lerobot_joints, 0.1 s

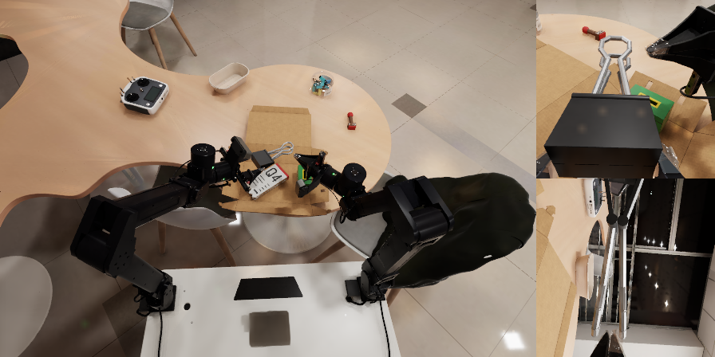R joints 15 93 26 69 -32 -92, 365 -111 170, 67 74 0, 0 1 100, 0. L joints -28 88 45 21 33 14, 350 23 165, 44 -83 -33, -88 -47 1, 56. Camera -145 12 875, 53 -3 -85, -5 -100 1
{"right_j1.pos": 15.4, "right_j2.pos": 92.8, "right_j3.pos": 25.7, "right_j4.pos": 68.9, "right_j5.pos": -31.7, "right_j6.pos": -91.8, "right_grip.pos": 0, "left_j1.pos": -28.3, "left_j2.pos": 87.6, "left_j3.pos": 45.4, "left_j4.pos": 21.1, "left_j5.pos": 32.8, "left_j6.pos": 13.8, "left_grip.pos": 63}

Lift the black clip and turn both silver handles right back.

{"right_j1.pos": 15.4, "right_j2.pos": 92.8, "right_j3.pos": 25.7, "right_j4.pos": 68.9, "right_j5.pos": -31.7, "right_j6.pos": -91.8, "right_grip.pos": 0, "left_j1.pos": -28.3, "left_j2.pos": 87.5, "left_j3.pos": 45.7, "left_j4.pos": 21.4, "left_j5.pos": 33.3, "left_j6.pos": 14.0, "left_grip.pos": 55}
